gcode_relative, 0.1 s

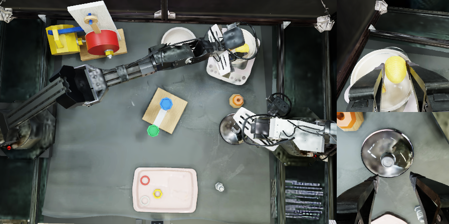R 13 -275 78, 0 0 -100, -64 -77 0, 46. L 283 -258 114, 25 -87 -42, -96 -28 0, 32. Camera 3 -17 860, 9 -1 -100, 3 -100 1

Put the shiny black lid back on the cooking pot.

T1 G91 G1 X0.0 Y0.0 Z0.0 A0.0 B0.0 C0.0 S45.9
T2 G91 G1 X0.1 Y-0.1 Z1.0 A-0.3 B0.0 C0.0 S53.6
